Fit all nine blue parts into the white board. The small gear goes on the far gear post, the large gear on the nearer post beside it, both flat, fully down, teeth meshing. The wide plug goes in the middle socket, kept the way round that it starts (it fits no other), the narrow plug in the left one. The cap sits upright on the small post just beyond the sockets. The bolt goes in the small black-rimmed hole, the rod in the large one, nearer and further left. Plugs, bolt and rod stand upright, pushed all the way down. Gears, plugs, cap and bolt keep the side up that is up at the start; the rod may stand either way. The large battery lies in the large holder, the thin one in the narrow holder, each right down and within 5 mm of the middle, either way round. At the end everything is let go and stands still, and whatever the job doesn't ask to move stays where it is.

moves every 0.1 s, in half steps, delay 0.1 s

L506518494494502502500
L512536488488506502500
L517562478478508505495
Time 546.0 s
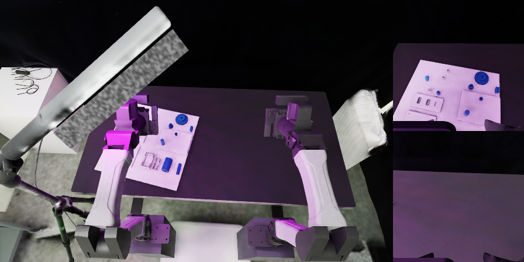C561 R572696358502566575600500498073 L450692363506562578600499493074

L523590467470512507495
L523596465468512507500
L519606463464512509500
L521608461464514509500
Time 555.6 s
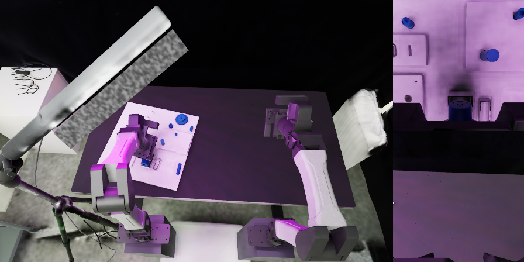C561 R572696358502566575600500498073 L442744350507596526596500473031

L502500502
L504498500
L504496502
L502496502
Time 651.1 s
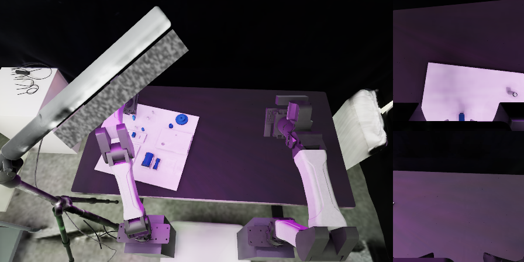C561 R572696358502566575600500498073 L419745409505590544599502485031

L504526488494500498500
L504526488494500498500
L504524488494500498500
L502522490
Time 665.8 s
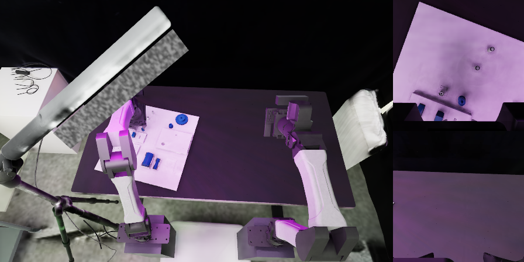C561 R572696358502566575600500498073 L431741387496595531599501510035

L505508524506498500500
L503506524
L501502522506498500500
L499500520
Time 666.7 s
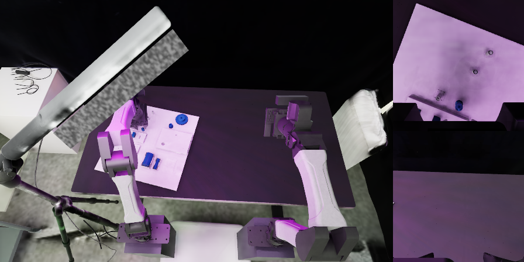C561 R572696358502566575600500498073 L432743388496595532599500511035

L498490514
L496488514
L496488512
L498492506
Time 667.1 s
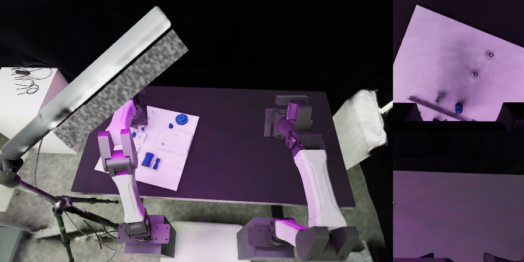C561 R572696358502566575600500498073 L432743389496594533599500511035

L498496502
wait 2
L498512504
L498522508
L498528504
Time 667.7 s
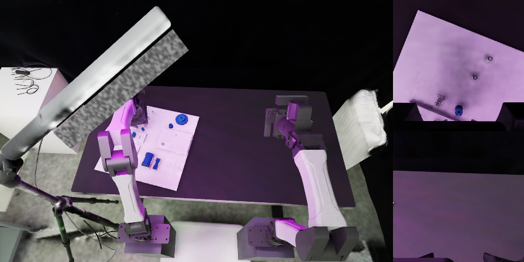C561 R572696358502566575600500498073 L432743391496594535599500511035

L498532496
L498530494
L500530492
L500530490
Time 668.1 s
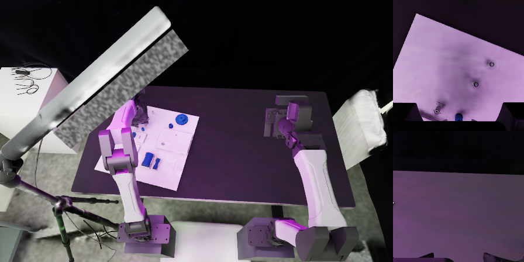C561 R572696358502566575600500498073 L432745393496593536599500511035

L500534486492500500500
L500538482492500500500
L500534482492500500500
L501530478492500500500
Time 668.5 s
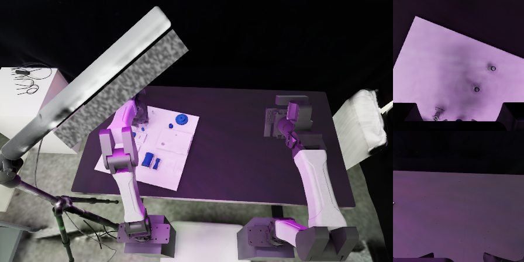C561 R572696358502566575600500498073 L432747394495593537599500511035

L501528476490500500500
L501528474490500498500
L501526476490500498500
L501526476490500498500
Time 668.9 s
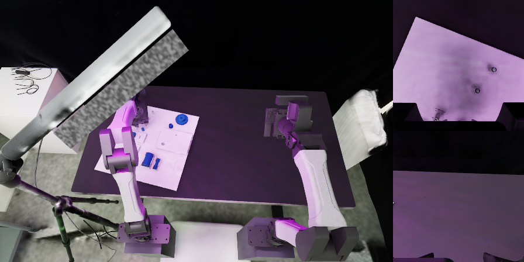C561 R572696358502566575600500498073 L432748394495593537599501511035

L501522480492500498500
L502514486
L502506492
hold
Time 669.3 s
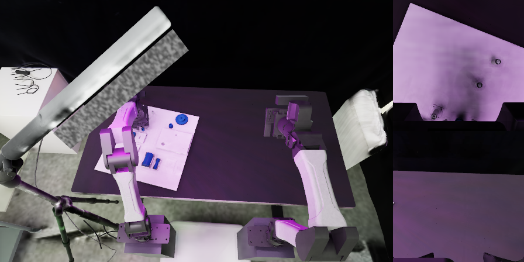C561 R572696358502566575600500498073 L432750392495594534599501511035

hold
hold
L500498500500500500465
L500498500500500500465
L500498500500500500480
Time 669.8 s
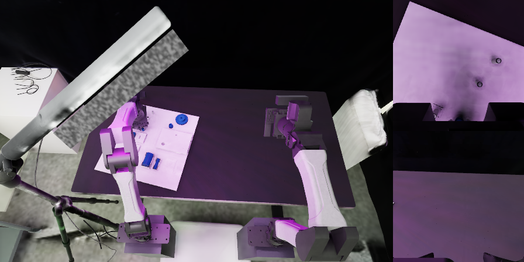C561 R572696358502566575600500498073 L432751392495594534599501511015

L500498500500500500490
L500498500500500500490
L500498500500500500490
L496462506504498502490
L492426512510498502490
L476414517522494503490
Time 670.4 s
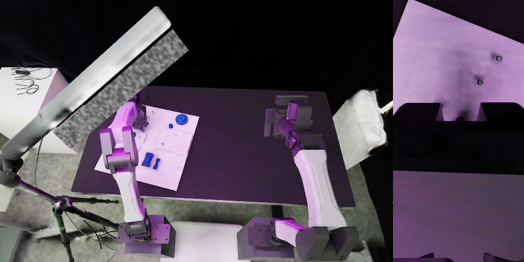C561 R572696358502566575600500498073 L432751390496595531599501511010

L463402527538490505490
L451414527546488507490
L446438513542488505490
L462466503528490503490
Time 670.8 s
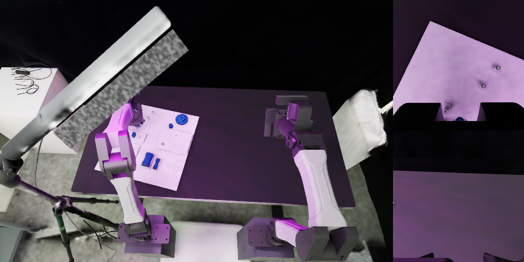C561 R572696358502566575600500498073 L427742393492589546599501515010

L482490495512494502490
L494494498506498502490
L496488506508500502490
L496488508508500502490
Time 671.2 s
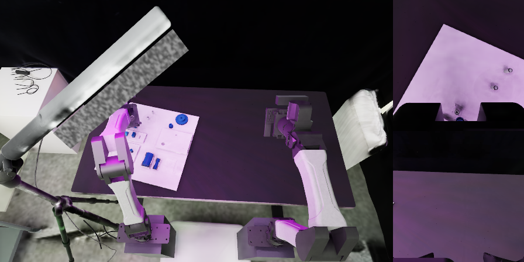C561 R572696358502566575600500498073 L424744392490586549598500518010

L498494506508500502490
L496498506506500500490
L496500504
L496496504
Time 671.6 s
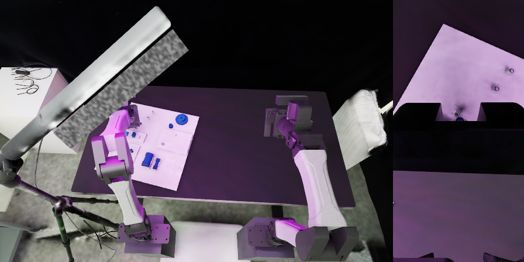C561 R572696358502566575600500498073 L424745392490586551598500518010

L496496504
L496496502
L494494504
L494492504
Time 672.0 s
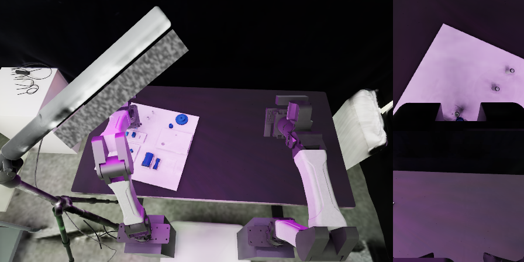C561 R572696358502566575600500498073 L424746392490586551598500518010

L494492504
L496492504
L498494502
L498494502
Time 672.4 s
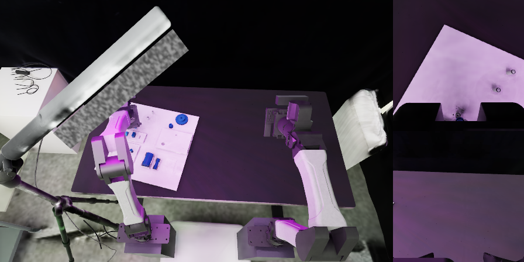C561 R572696358502566575600500498073 L424746393490585551598500519010

L500494502
L500492502
L500492502
L500494502
L500494502
L500494502
L500494502
L500494502
L498498504
L494502504502500502490
L494506504
L496512502
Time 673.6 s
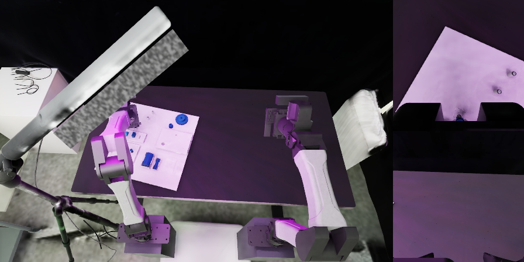C561 R572696358502566575600500498073 L423746393490584553598500519010

L498516498
L500520496
L500516494
L500512494
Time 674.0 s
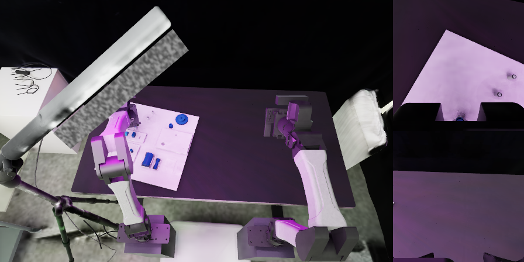C561 R572696358502566575600500498073 L423746394489584554598500519010

L500512494
L500512494
L500512494
L500512494
L500512494
L500510494
L500510494
L500510496
L500510496
L500510498
L500510498
L500508498
L502508498
L502508498
L500506500
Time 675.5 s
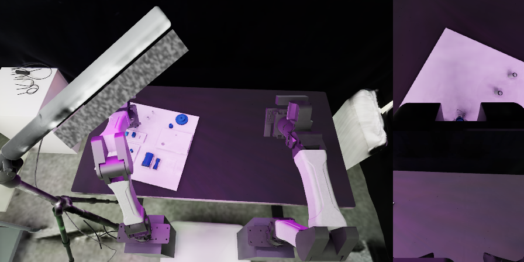C561 R572696358502566575600500498073 L423746394490584553598500519010

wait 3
L500504500
L498506502
L498506504
L498506504
L498506508
L496506510
L496508510490498498490
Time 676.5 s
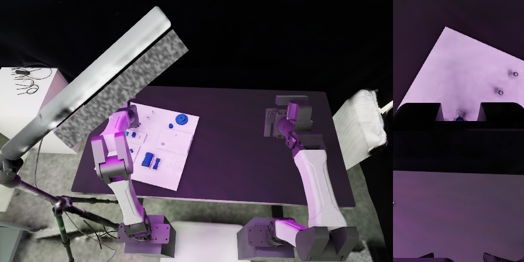C561 R572696358502566575600500498073 L423747394490584553598501519010

L498508510482498497490
L498508510478498497490
L498510508478500495490
L500504504480500497490
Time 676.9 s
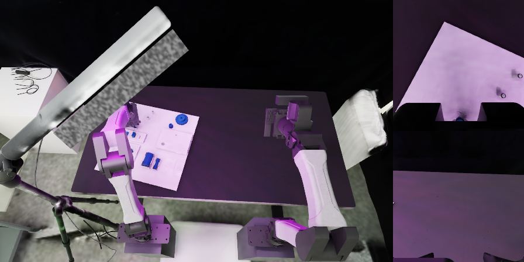C561 R572696358502566575600500498073 L422748394491590543598501518010

L500504502480500497490
L500504502488498498490
L500504506
L500504502
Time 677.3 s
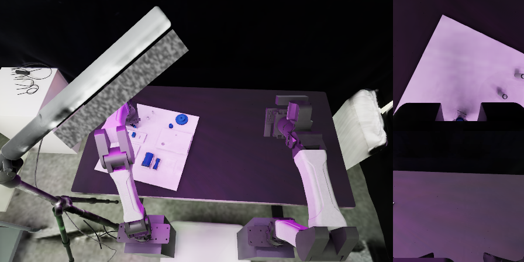C561 R572696358502566575600500498073 L422748394493593535598501518010

L498504502
L498504502
hold
hold
hold
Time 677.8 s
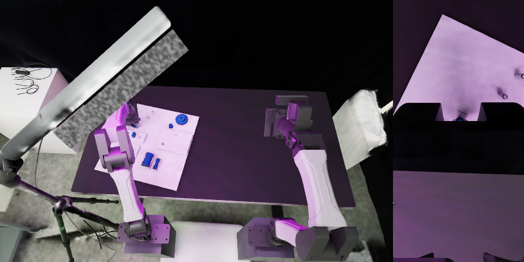C561 R572696358502566575600500498073 L422748394493594534598501518010

hold
hold
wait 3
L500504500498500500518
L500502500498500500518
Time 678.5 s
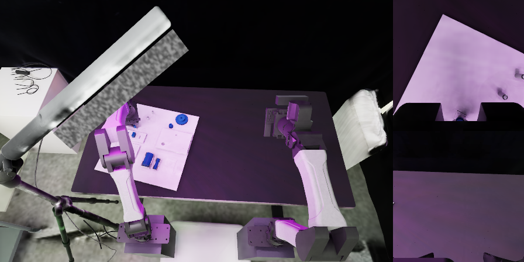C561 R572696358502566575600500498073 L422748394493594534598501519010

L500502500500500500517
L500490502
L500474504506502500500
L500476504506502500500
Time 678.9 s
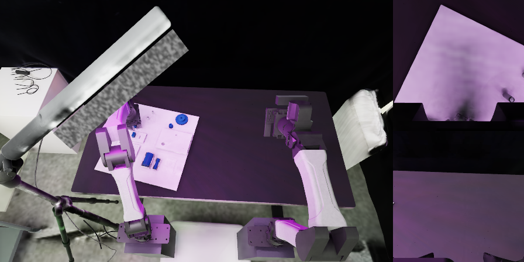C561 R572696358502566575600500498073 L422751394493595531598501519029

L500476506506502500500
L500440512510500502500
L498406518514500502500
L517386524518504502500
L533380531520510501500
L557416526516514500507
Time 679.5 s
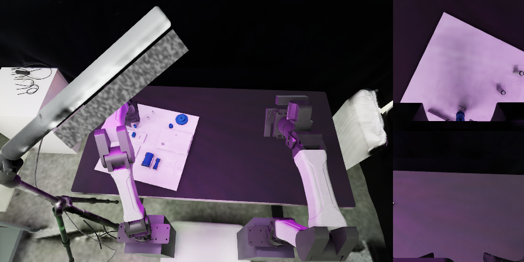C561 R572696358502566575600500498073 L423743394493595532598501519029

L585456524512520500507
L598486515506524498500
L599496517506524498504
L593500519506522498500
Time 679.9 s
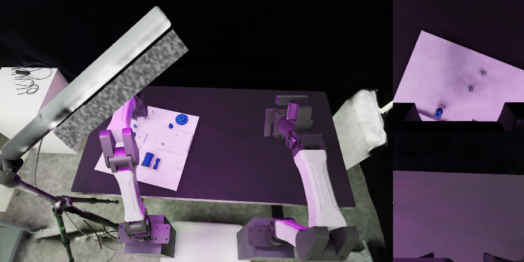C561 R572696358502566575600500498073 L434736397496593537600501509037

L589502520504520498500
L593504517504522498506
L595504521504522498506
L593506523506522498500
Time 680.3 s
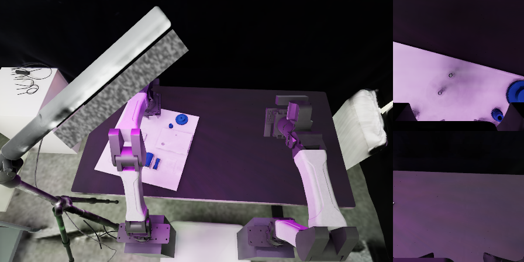C561 R572696358502566575600500498073 L448736399500592539600501498044

L593508525504522498505
L595516521502522498505
L593518519500522498500
L564520510498516500500
